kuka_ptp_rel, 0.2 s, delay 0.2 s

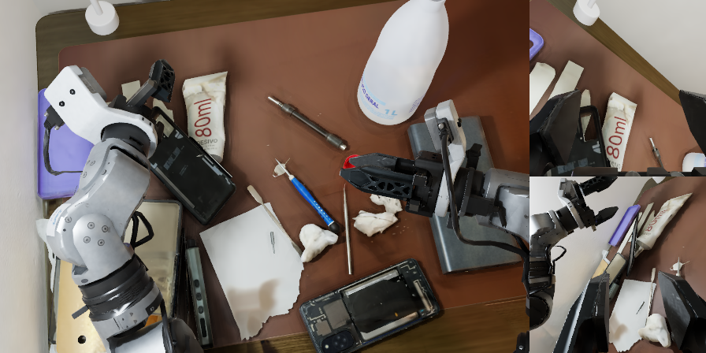R joints -19 -28 -22 -8 55 74 42, 286 -113 125, 48 85 -21, 47 -46 -75, 38. L joints -49 2 25 3 -52 60 39, 438 106 117, 85 -17 -50, 21 -76 61, 79. Camera 105 29 712, 31 -7 -95, -21 -98 0

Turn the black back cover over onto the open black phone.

R: PTP_REL {A1 -6.48, A2 3.28, A3 3.28, A4 5.76, A5 -1.58, A6 2.84, A7 -3.92}
R: GRIP(37.7)
L: GRIP(79.6)
